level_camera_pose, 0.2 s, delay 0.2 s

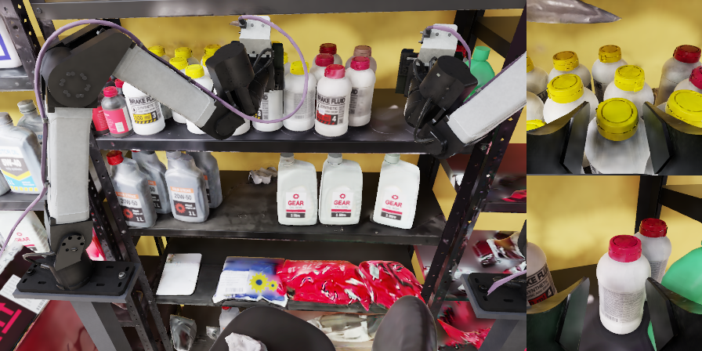R 342 310 783, 34 -25 91, 93 -2 -36, 59. L -8 295 824, 20 -21 96, 98 2 -20, 56. Camera 450, -2 59 80, 100 4 0
R586578446534475591593498464059 L498574456520479596598502480056

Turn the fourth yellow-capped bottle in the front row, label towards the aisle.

R586577447538475589592499461059 L498576456519481596598502481056
